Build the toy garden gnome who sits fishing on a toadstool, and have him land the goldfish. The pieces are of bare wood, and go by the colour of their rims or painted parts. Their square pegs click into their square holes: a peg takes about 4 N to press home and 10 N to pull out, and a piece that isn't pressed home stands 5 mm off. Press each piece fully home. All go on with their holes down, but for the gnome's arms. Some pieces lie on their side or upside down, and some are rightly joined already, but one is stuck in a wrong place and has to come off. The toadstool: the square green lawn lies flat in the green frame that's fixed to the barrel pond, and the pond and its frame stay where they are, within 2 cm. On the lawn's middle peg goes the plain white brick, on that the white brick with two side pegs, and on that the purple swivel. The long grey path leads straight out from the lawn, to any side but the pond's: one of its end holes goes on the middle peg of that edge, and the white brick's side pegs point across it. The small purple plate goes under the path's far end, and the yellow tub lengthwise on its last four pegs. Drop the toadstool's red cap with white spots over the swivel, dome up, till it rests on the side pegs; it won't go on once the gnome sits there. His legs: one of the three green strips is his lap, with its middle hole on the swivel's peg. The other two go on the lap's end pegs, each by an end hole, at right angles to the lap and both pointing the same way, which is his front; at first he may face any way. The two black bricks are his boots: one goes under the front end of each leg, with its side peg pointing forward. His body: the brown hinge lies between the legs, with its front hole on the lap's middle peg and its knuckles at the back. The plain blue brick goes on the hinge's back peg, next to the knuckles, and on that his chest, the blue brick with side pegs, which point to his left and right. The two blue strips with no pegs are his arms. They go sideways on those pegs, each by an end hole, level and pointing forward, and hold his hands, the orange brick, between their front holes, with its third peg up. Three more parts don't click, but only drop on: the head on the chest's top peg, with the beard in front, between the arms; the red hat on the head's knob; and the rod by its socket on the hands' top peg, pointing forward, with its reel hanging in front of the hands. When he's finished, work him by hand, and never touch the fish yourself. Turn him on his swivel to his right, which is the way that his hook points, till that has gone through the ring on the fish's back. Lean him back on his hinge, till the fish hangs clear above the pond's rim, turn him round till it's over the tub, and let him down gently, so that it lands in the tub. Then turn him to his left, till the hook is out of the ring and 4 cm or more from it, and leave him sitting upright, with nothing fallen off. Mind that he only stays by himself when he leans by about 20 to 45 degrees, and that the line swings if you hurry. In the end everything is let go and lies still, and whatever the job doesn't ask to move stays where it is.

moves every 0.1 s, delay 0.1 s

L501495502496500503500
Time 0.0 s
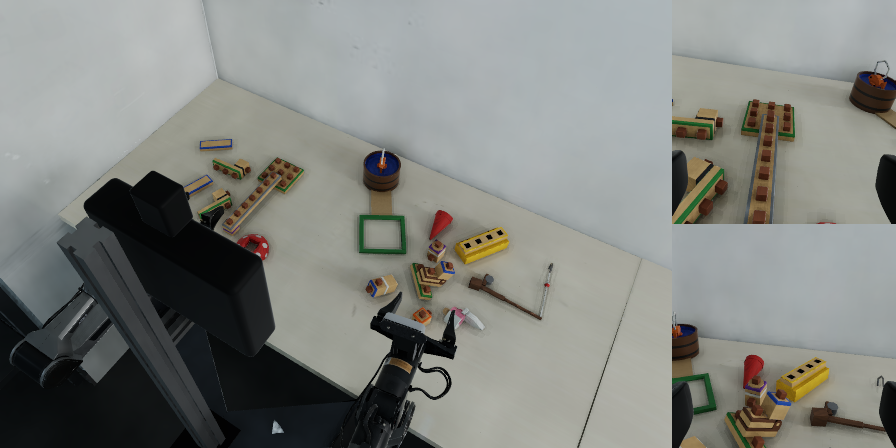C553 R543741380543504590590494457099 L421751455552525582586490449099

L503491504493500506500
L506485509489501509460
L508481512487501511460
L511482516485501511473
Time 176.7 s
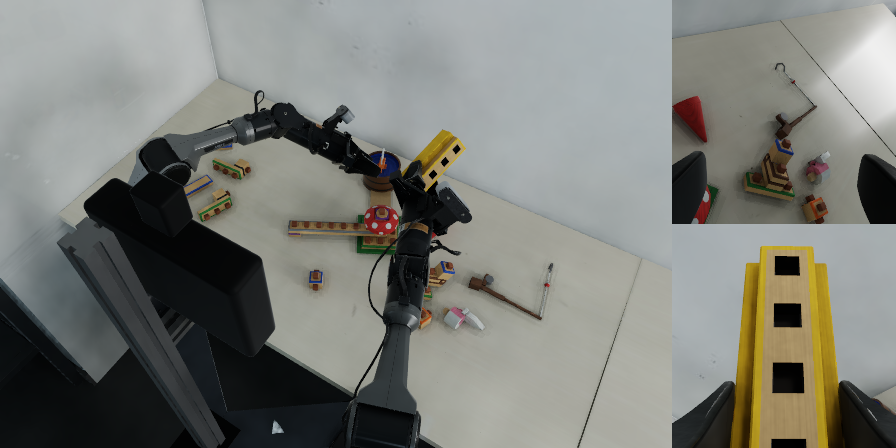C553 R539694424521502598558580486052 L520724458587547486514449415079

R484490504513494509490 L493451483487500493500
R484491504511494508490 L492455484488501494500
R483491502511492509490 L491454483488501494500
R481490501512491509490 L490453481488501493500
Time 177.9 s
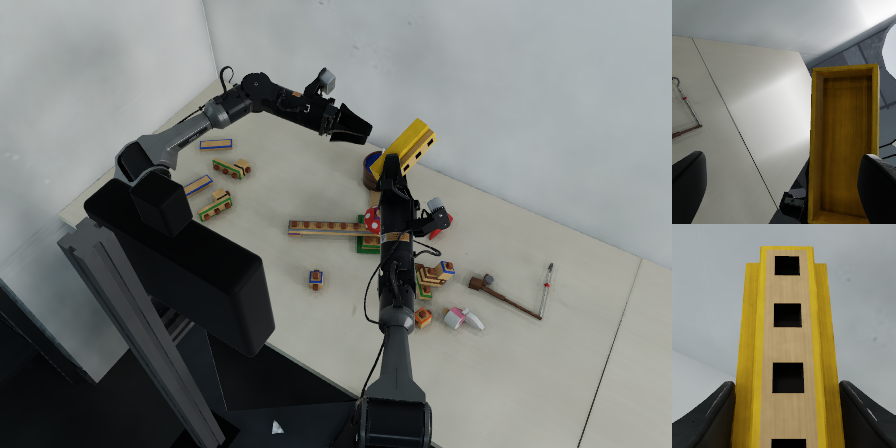C553 R525688424503471596527592528052 L514688445593524473504418443079

R482494495507490507490 L492468478492504496500
R483495495506490506490 L493473479493505497500
R485496495505492505490 L494476480495505497500
R488497497504493503490 L494480483497504498500
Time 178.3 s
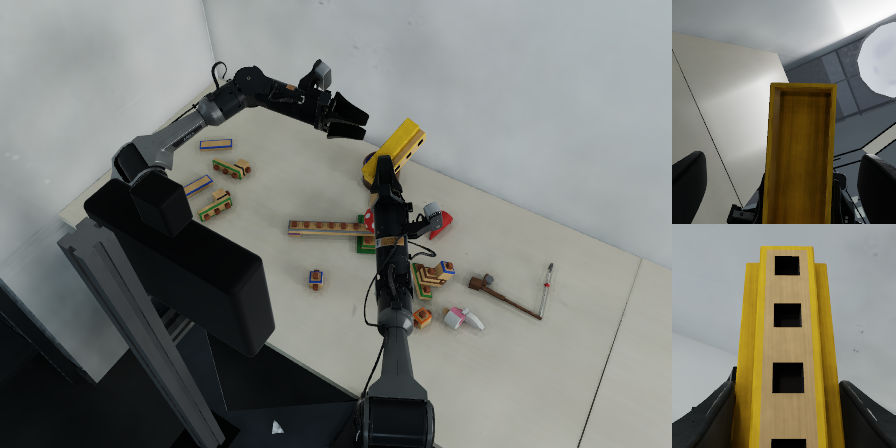C553 R521686423496464593516592537052 L513680441594518470501413451079

R488498496504493503490 L498486485499503498500
R488498496504493503490 L500490487500503498500
R488498496504493504490 L502493489
R487497496503493504490 L504493491
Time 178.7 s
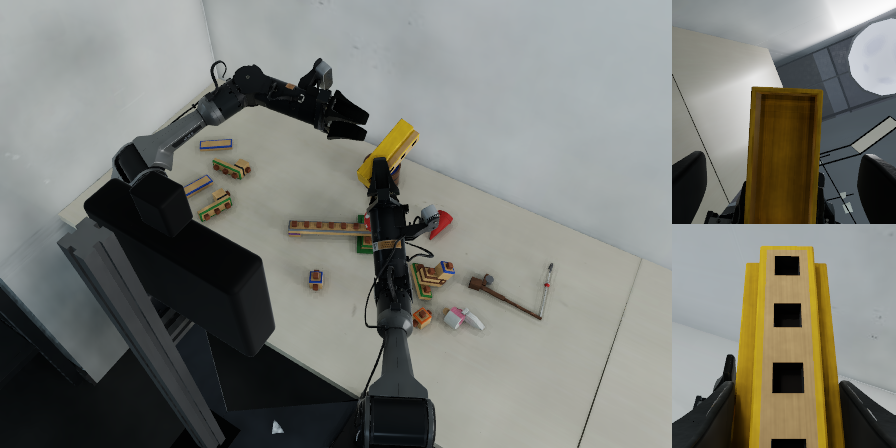C553 R518685421492459591509591541052 L513678437593517467499412453079

R487497495503493504490 L505494493
R488498495503493503490 L506495495
R491498496503495502490 L505496497
R493498498502497500490 L503496498
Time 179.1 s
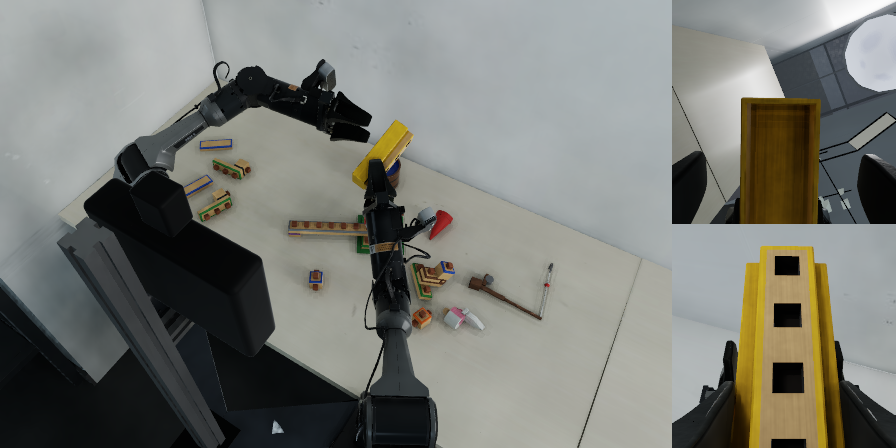C553 R516685420489456589502590544052 L514677436593516466498412453079

R495499499 L501496498
R495500500 L500496498
R495500500 L500496498
R496500500 L500496498
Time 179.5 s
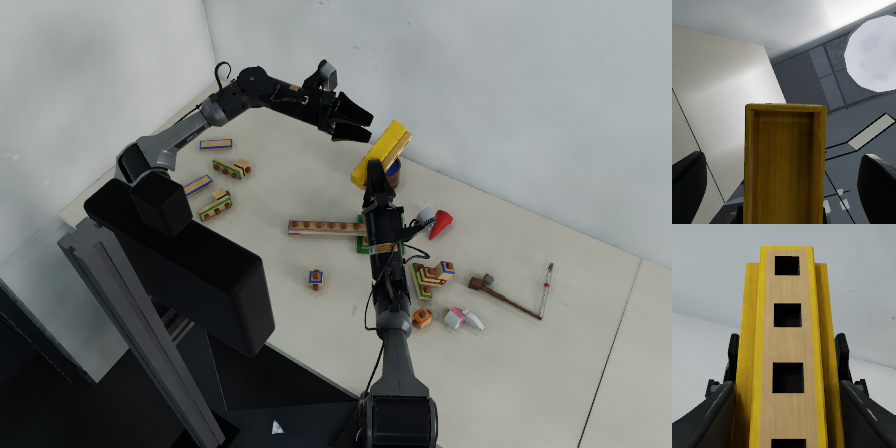C553 R515685420488455589501589545052 L515677436593516466498412453079

R497500500 L500497499
hold
hold
hold
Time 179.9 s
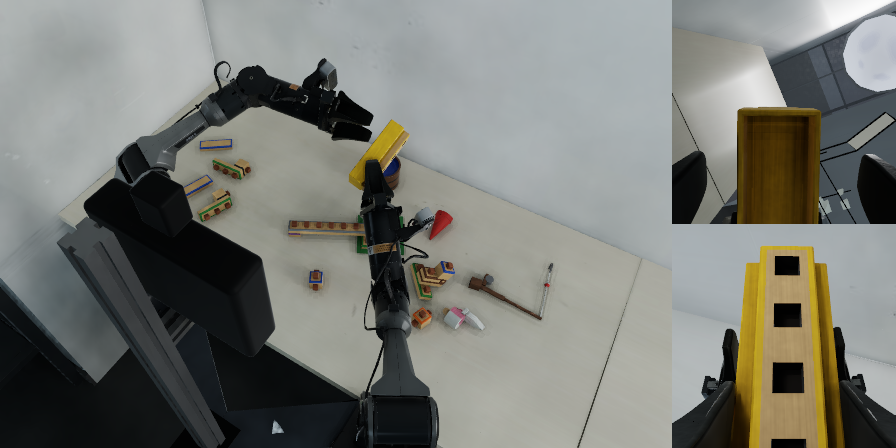C553 R514685419487455589501589545052 L515676435593515466497412452079

hold
hold
L508503496499500501500
L514505493
L514506493
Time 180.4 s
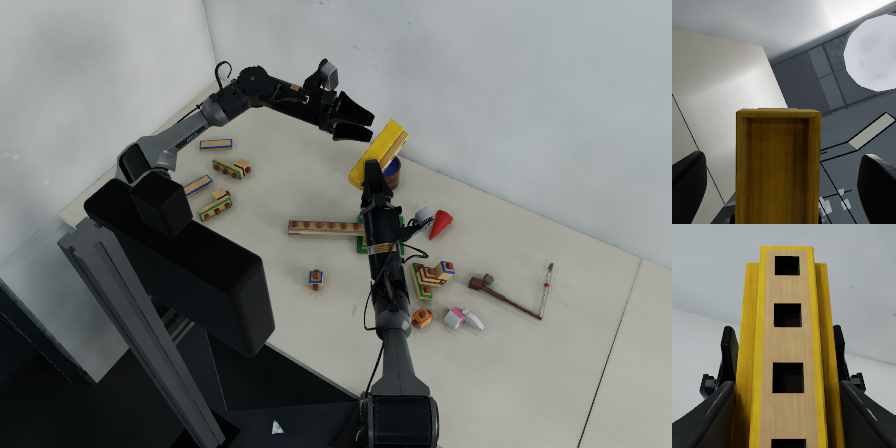C553 R514685419487455589501589545052 L516676434593516466497412452079

L514505494
L513503496
L511501497
L509501497
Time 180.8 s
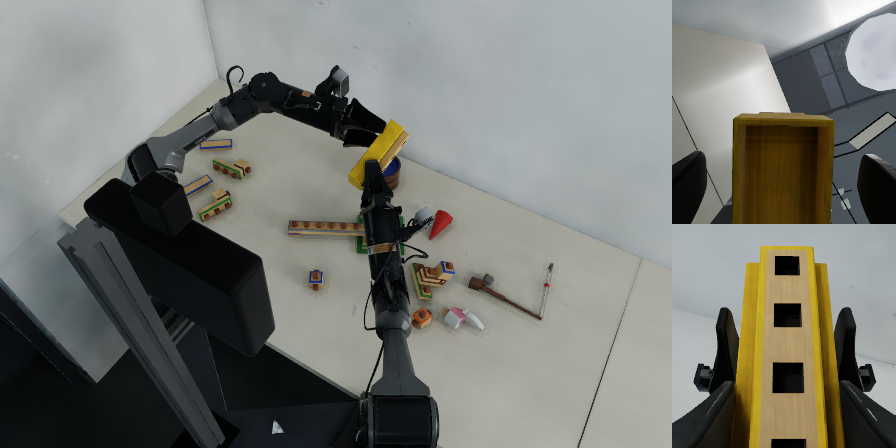C553 R514685419487455589501589545052 L521678432593516466498412453079

L508501498
L508501497
L508501498
L506501498
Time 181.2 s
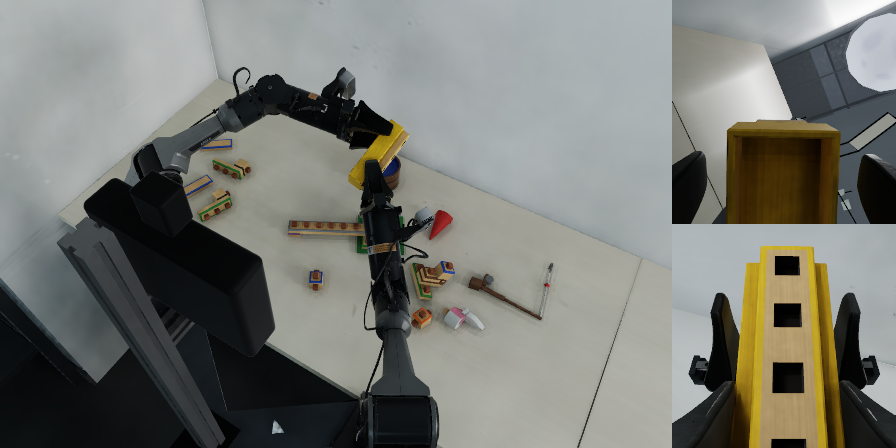C553 R514685419487455589501589545052 L524678431593516466498412453079

L504501499
L503501499
L502500500500500500460
L501500500500500500460
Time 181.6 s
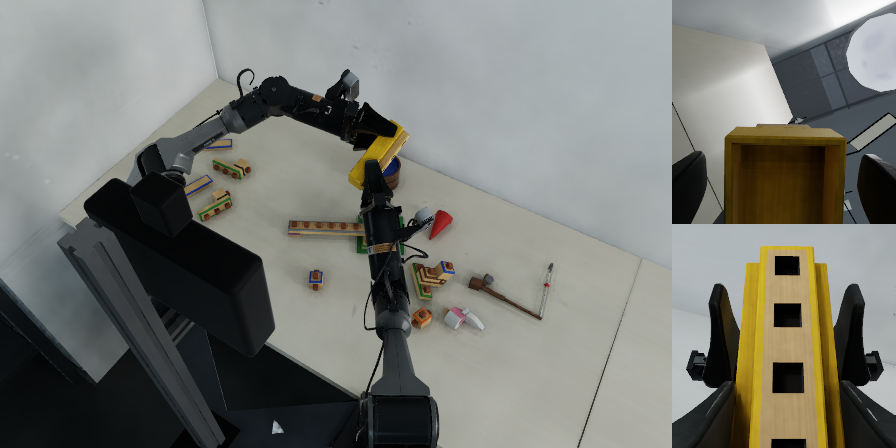C553 R514685419487455589501589545052 L525679431593516466498412453072

L501500500500500500460
L500500500500500500460
L500500500500500500460
L500500500500500500460
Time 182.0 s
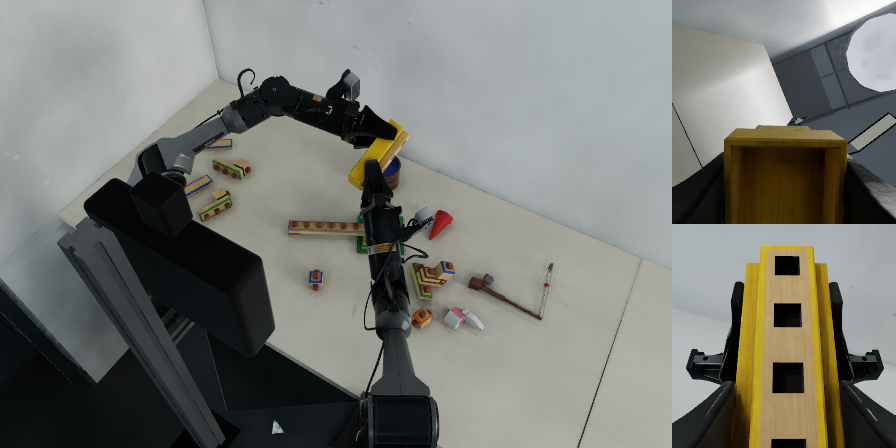C553 R514685419487455588501589545052 L525679431593516466498412453052

hold
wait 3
R500500500500500500519
R500500500500500500519
R500500500500500500516
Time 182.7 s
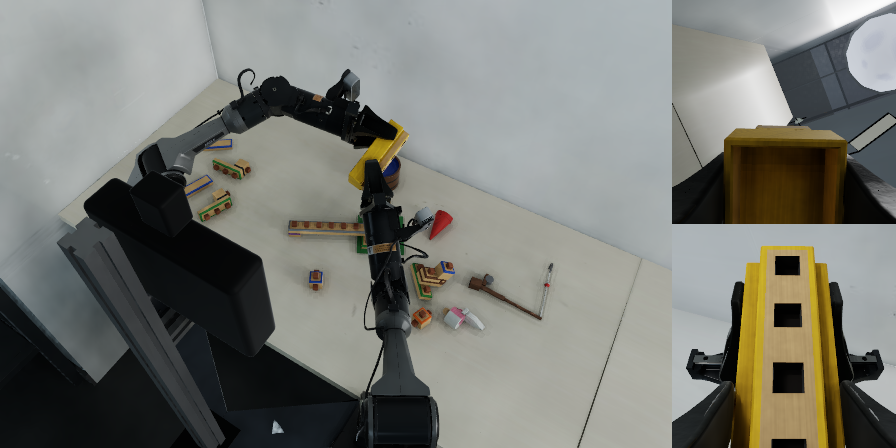C553 R514685419487455588501589545061 L525679431593516466498412453052

hold
hold
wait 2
R502505491
R504510481
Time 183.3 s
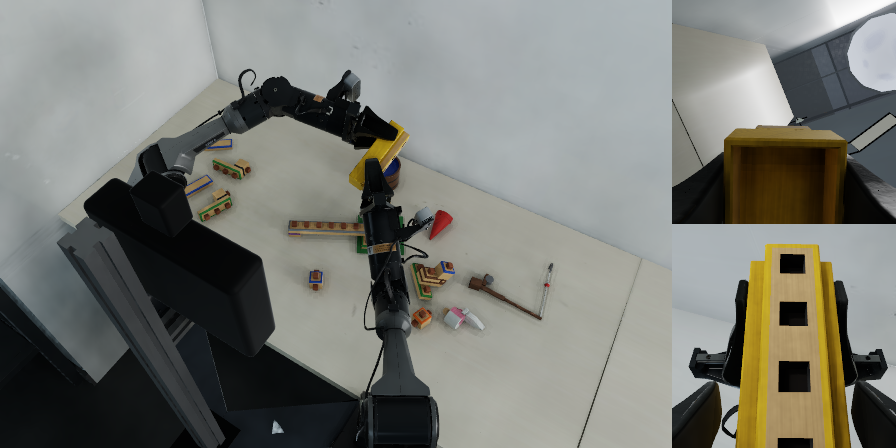C553 R514685419487455588501589545069 L526679431592517466498412453052

R509513469500503499500
R515511461501506497500
R513507470501505498500
R517501484498510495500
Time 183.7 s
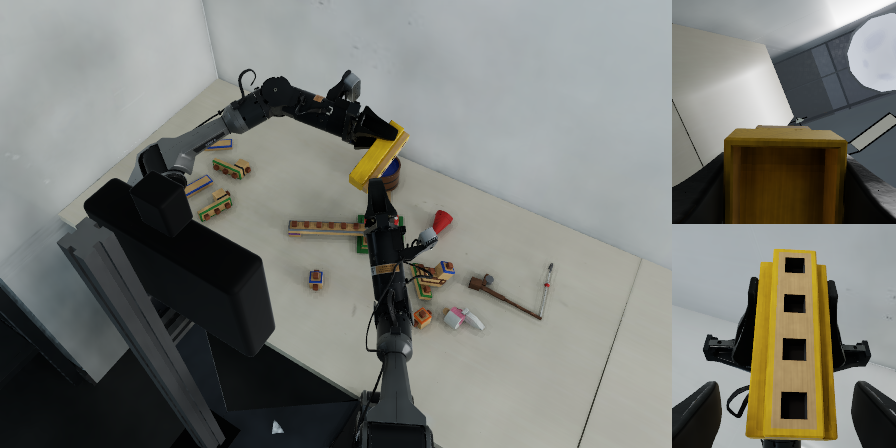C553 R516689410488455589506589546069 L526679431592517466498412453052

R522497495496514492500
R526494499495517490500 L501513506505499503490
R526492501495517490500 L503528511510499506490
R522492501496515491500 L504537514513499508490
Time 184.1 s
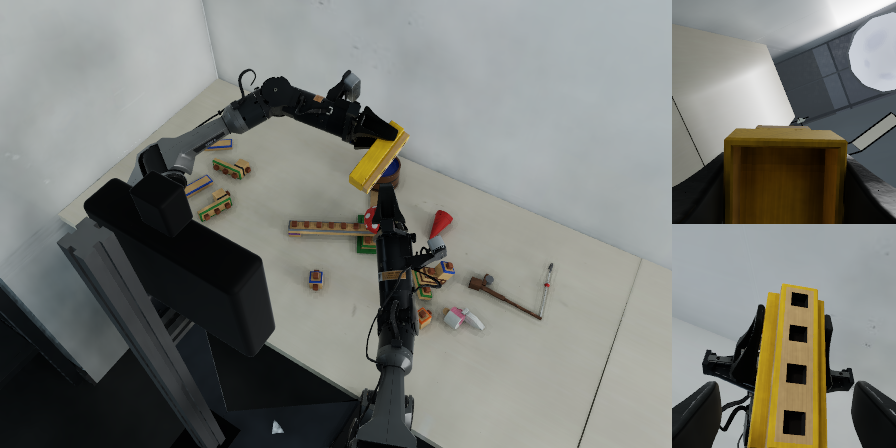C553 R522688408497459591519589541069 L526680431592518466499413451052

R522493501495514492500 L503546517514499510490
R523493500495515492500 L502551518514500512490
R523492500495514493500 L501550517513501512490
R523493499494514493500 L499551517513501512490
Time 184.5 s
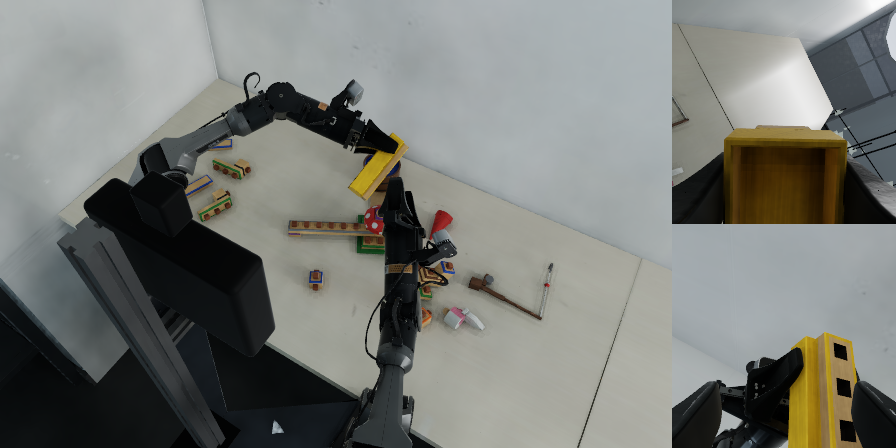C553 R528687410506465593535588531069 L526691435591530471506422438052

R523493499493514493500 L498552517514502513490
R522494499493513494500 L497549516513502512490
R522495499492512493500 L494550517513503513490
R522497498491512493500 L492551517513503513490
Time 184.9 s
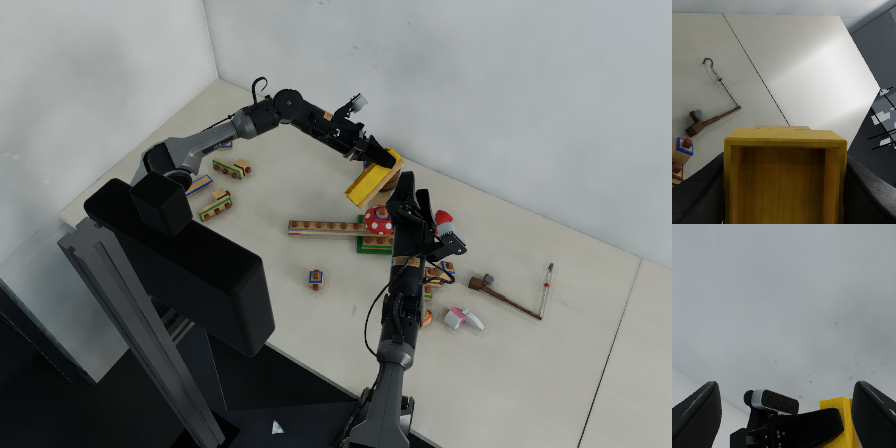C553 R534686411515471594546586519069 L526705440586544475513433427052

R520498499491512493500 L492548516512503513490
R519500499489511492500 L490549516512504513490
R519500498489511493500 L488550516512504514490
R517500498489510494500 L487547515511504514490
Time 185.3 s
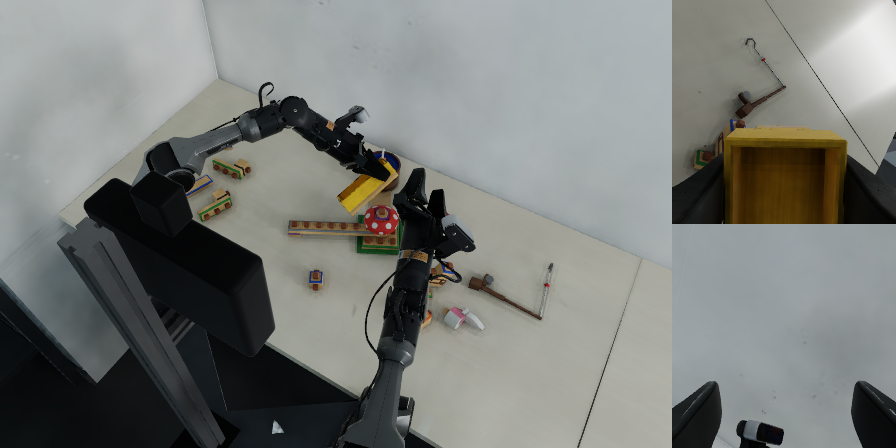C553 R540685411524478595556583505069 L523717444580557479517445418052

R517501497488509493500 L486547516511505514490
R516502497487509494500 L484548516511506515490
R515503498488508494500 L484545515510506514490
R514505498487508494500 L481546515510506514490
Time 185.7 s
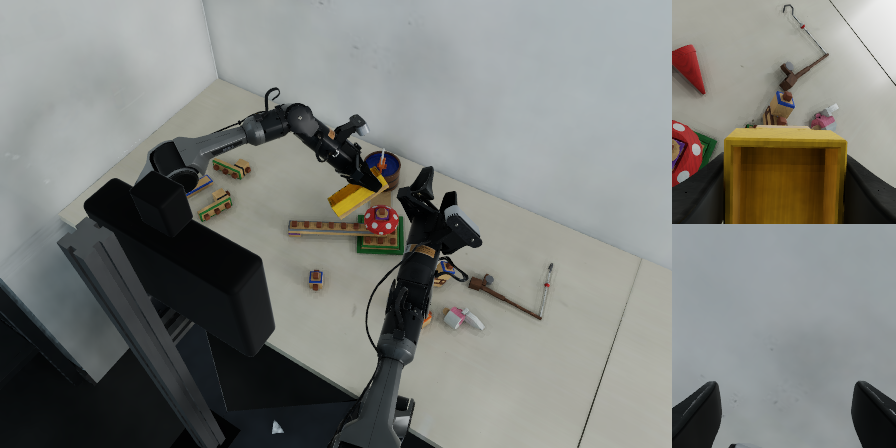C553 R545684410531488594563577489069 L520730449571568483519459411052

R513507498485507494500 L479547515511506515490
R512508498486507494500 L480543514510506514490
R511509497485506494500 L478544515509507515490
R510510497484505494500 L476545515509508515490
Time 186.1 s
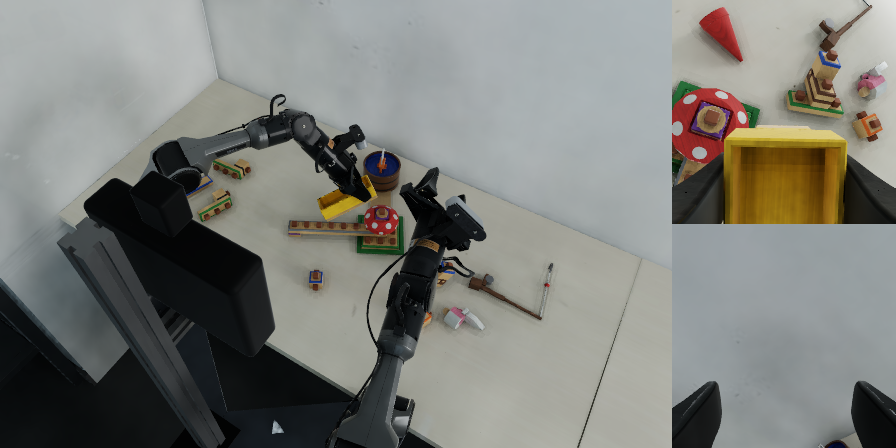C553 R548686409536498593569568475069 L515741453561578488517472405052

R509509497485504495500 L477541513508507514490
R506510496484502495500 L475542513508508515490
R504511496483501495500 L473543514508508516490
R503510496485500496500 L474539513507508515490
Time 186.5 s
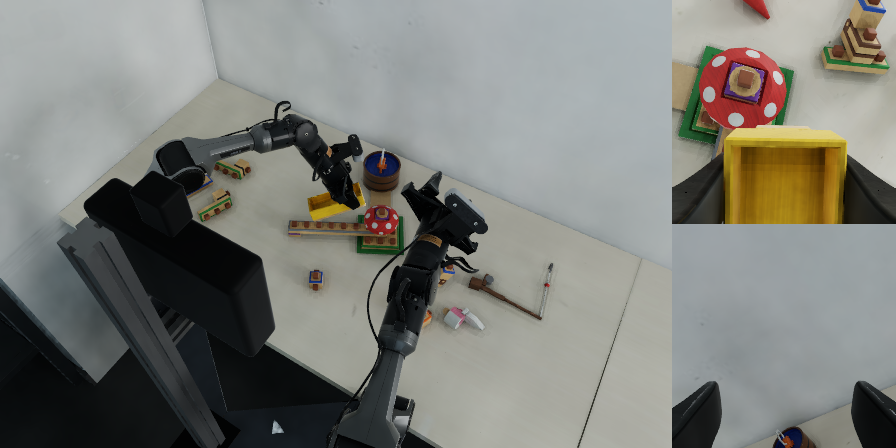C553 R550688408539511591573557462069 L509752457550586492512484402052

R502511495485499496500 L472540513507509516490
R501512495484498495500 L470541512507509516490
R500512495485498496500 L471538511506509515490
R498513494484497496500 L472541511505508515490
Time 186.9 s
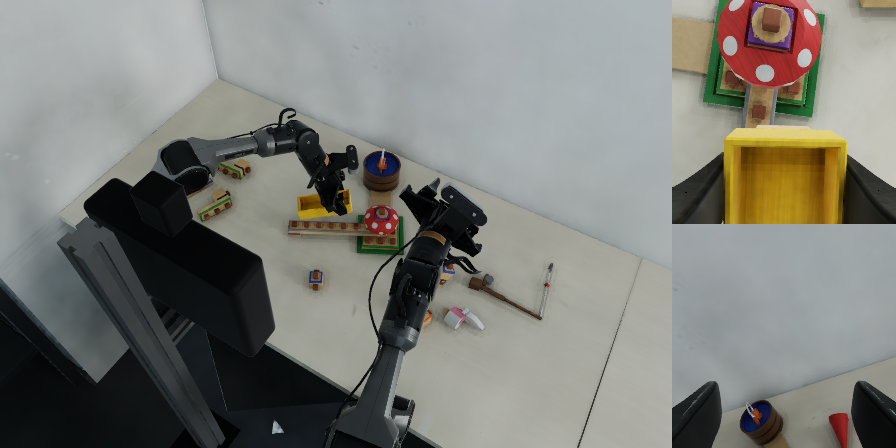C553 R550691407539523589577545455069 L502763461537593496504494400052

R496514494483496496500 L474542511505508514490
R496512494486496497500 L478536509504507511490
R493514494485494497500 L486531507502504507490
R491515492483492497500 L493527505501502504490
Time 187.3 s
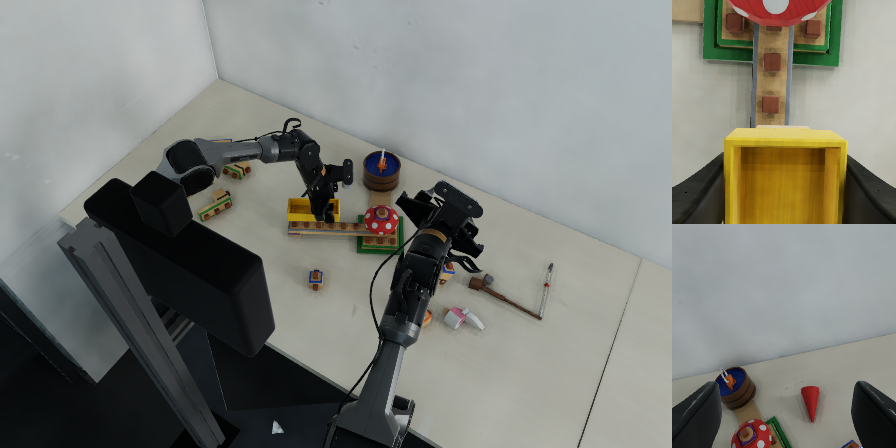C553 R549695405537536586582532452069 L495773463525597498495499400052

R489517491481490497500 L496520504
R488517491482490497500 L495514502
R489514492486491498500 L494510501
R491512493489493500500 L494508501
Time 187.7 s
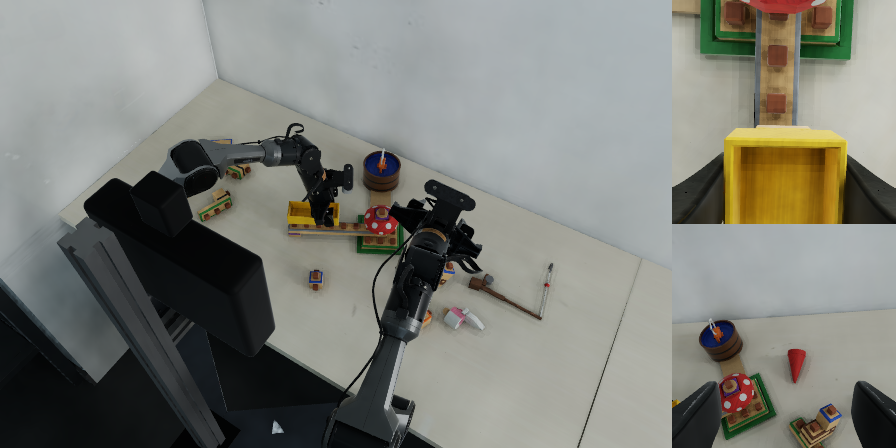C553 R546700403530550581588518456069 L495777464525597498494500400052

R492510495492494501500 L494507501
R493509496493496501500 L494507501
R494508496494496501500 L495506501
R494508495494496501500 L496505501
